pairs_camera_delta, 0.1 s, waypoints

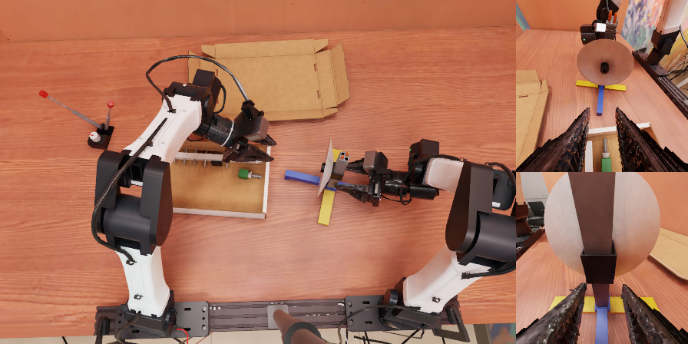R 196 11 846, -94 -12 32, 23 -91 33, 45. L 21 -47 800, 88 34 34, -19 89 -41, 34. Camera 885, -1 -33 -95

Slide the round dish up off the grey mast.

R: position x=+0 y=+0 z=+1 rotation rx=+0.5 ry=-0.2 rz=-0.1 grip=+1 | L: position x=+35 y=-8 z=-13 rotation rx=+0.8 ry=+10.1 rz=-2.3 grip=+1
